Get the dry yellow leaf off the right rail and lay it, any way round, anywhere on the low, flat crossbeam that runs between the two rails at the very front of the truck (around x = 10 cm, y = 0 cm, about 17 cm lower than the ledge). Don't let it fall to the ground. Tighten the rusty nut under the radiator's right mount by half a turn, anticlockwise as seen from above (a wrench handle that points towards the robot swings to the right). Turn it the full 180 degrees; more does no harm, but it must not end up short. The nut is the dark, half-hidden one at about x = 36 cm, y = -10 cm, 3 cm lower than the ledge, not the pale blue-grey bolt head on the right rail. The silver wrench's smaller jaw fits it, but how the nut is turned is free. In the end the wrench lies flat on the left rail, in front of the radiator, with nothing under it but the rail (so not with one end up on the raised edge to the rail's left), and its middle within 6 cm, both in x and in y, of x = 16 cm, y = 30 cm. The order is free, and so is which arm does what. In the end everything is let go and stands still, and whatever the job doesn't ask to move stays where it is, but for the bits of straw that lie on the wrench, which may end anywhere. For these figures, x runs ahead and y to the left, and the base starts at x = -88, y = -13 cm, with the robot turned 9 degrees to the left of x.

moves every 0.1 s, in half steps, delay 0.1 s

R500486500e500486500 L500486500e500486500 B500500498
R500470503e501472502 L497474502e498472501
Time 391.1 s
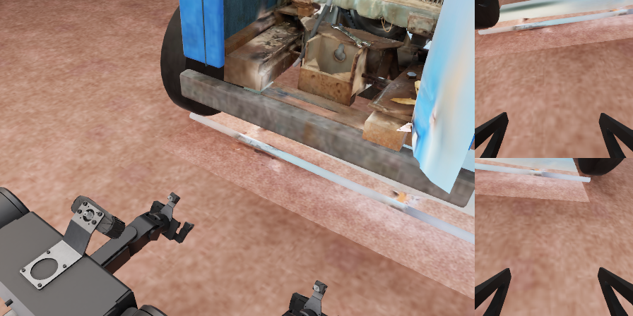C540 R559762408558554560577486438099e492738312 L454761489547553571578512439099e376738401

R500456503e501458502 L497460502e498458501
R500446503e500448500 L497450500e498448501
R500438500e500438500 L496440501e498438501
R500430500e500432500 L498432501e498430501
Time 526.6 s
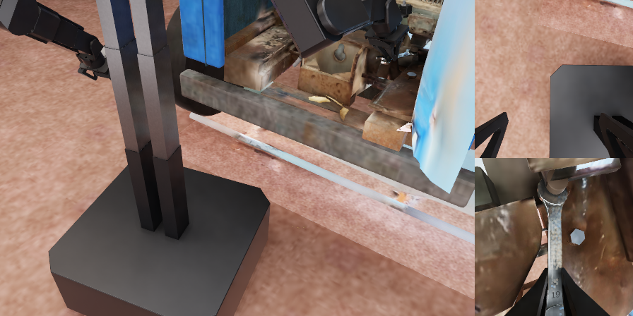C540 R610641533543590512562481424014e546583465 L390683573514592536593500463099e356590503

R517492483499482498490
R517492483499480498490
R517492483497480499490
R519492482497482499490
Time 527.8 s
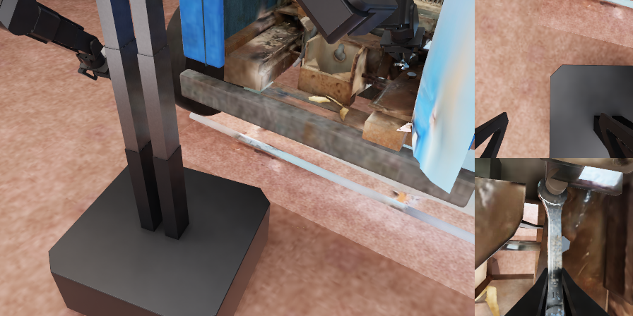C540 R617641527537590524585479451014e554570459 L390683573514592536593500463099e356590503

R504492499
R504492499
R504492499
R504492499
R504492499
R504492499
R504492499
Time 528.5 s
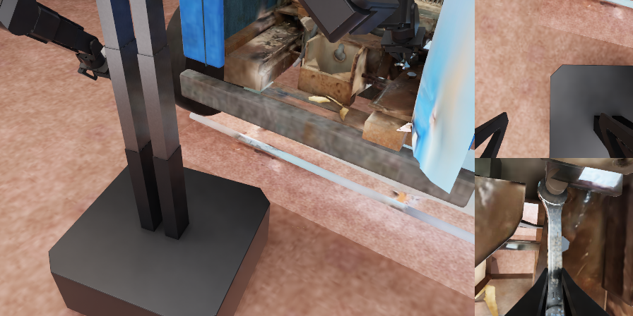C540 R617640527536590524585478452014e554569459 L390683573514592536593500463099e356590503

R504494500
R503494503
R503494503
R503494503
R501498502
R498502501500502500490
R496506501500504500490
R494510500
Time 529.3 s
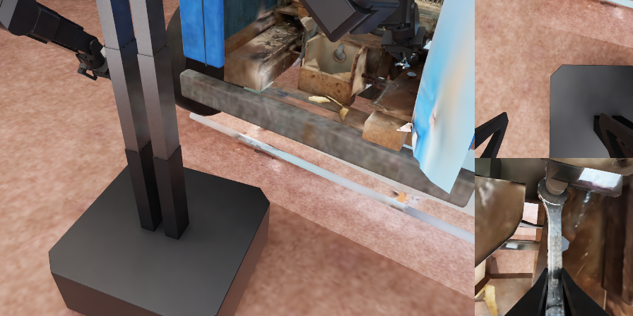C540 R617640527537590524585478452014e554569459 L390683573514592536593500464099e356590502

R490514496501504502490
R486516491
R482514488499504503490
R479512485
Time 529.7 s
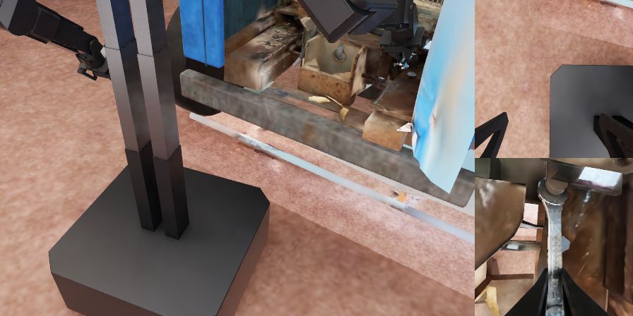C540 R616640527537590524584478450014e554569458 L390683573514592536593500464099e356590502

R476512484
R476516482
R481514484497502503490
R480514482
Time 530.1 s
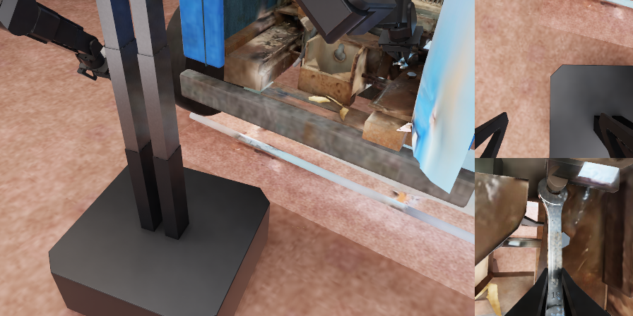C540 R615639526538589524584478450014e553568457 L390683573514592536593500464099e356590502

R479514480
R479516478
R481516480
R481516490
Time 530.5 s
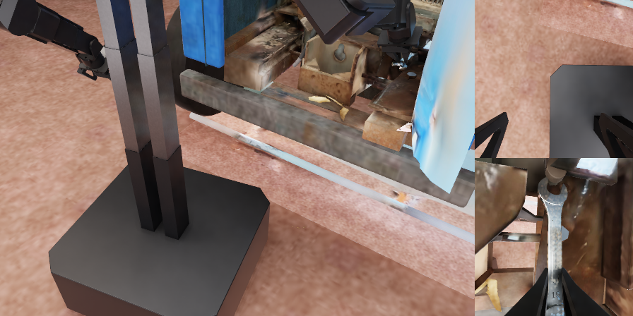C540 R614639524538590523583477450014e552568455 L390683573514592536593500464099e356590502

R483514496
R483516496
R483516496
R483516496
R483516496
R483516496
R485516495
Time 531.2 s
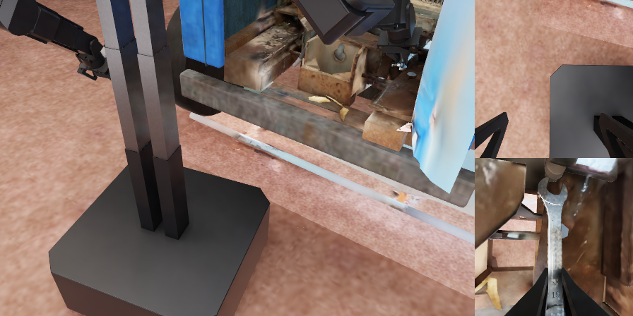C540 R613639523538590523583477449014e551568454 L390683573514592536593500464099e356590502

R488512496
R495506498
R495504498
R495504498
R495504498
R495504498
R497504497
R497504497
R497504499
R497504499
R497504499
R497504499
R489502483502500499490
R481498469502498499490
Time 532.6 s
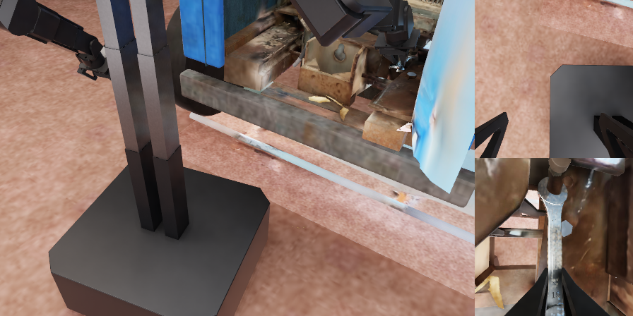C540 R612640523538590523583478449014e550568453 L390683573514592536593500464099e356590502

R480486456500494500490
R490468463501490497490
R480450471503486497490
R463442476504482499490
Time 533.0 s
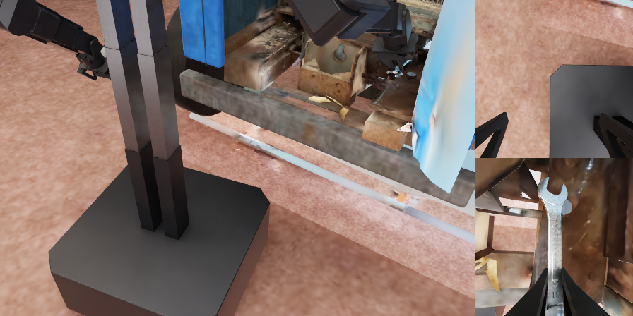C540 R607639514536590524586478454014e546564446 L390683573514592536593500464099e356590502

R446448489504482499490
R438456501504484500490
R432462508504484500490
R429470507505486502490
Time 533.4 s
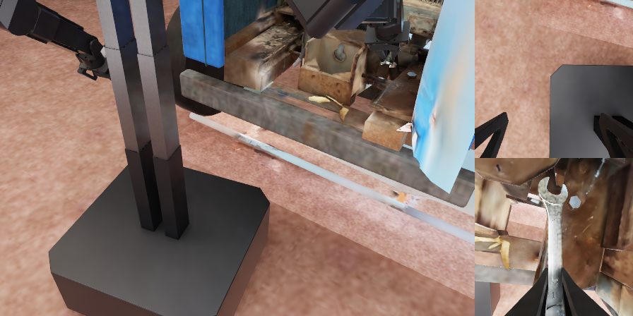C540 R597630511534590529591477465014e541557438 L390683573514592536593500464099e356590503

R427474512503486503490
R429474515503484503490
R456480513504490500490
R457484511503492501490
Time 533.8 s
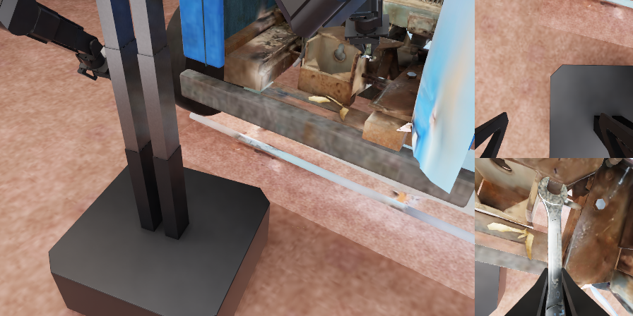C540 R583626513528590533594481473014e535554433 L390683573514592536593500464099e356590503

R444484516501490502490
R426482521501486504490
R448488516503490503490
R449494518503492501490
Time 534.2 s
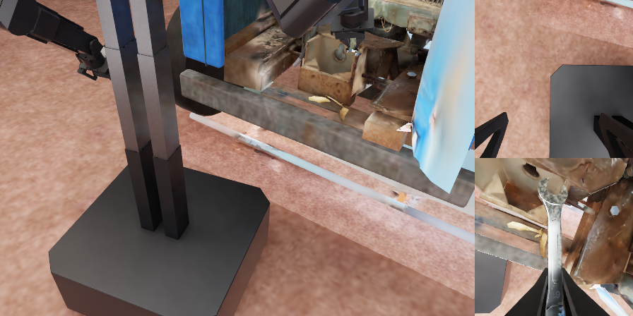C540 R573623515525590536596482479014e531554431 L390683573514592536593500464099e356590503

R441496524501492502490
R419496534503490507490
R450494526503494503490
R457494532503496503490
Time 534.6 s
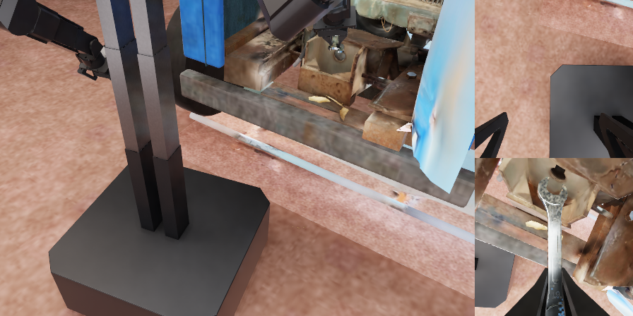C540 R562623518521591536597484484014e528556431 L390683573514592536593500464099e356590503

R449498540503496501490
R429498554506492504490
R448496538506496504490
R456496541505498502490
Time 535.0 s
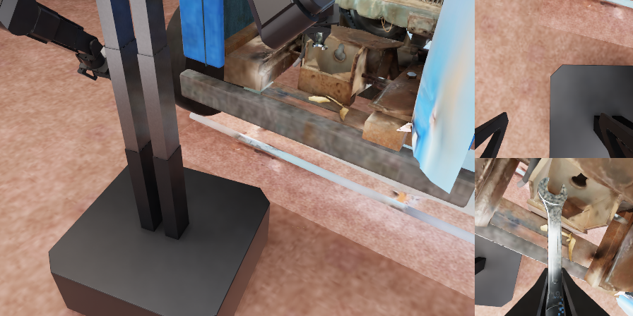C540 R552624524519591537598485487014e526561432 L390683573514592536593500464099e356590503

R451502543503500503490
R429502560509496507490
R452498541506498504490
R458498540506500504490
